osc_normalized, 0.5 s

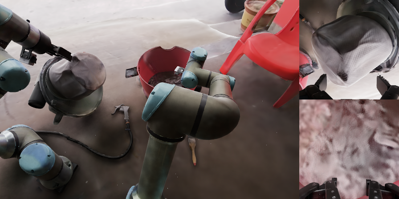R 651 -143 78, 1 10 -100, 99 -16 0, 44. L 371 363 428, 48 1 -88, -1 100 0, 87. Camera -73 -208 975, 55 21 -81, 36 -93 0

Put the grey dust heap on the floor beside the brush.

[0.021, 0.019, 0.001, 0.022, -0.006, 0.000, -0.04, 0.000, 0.000, 0.000, 0.000, 0.000, 0.000, -0.99]
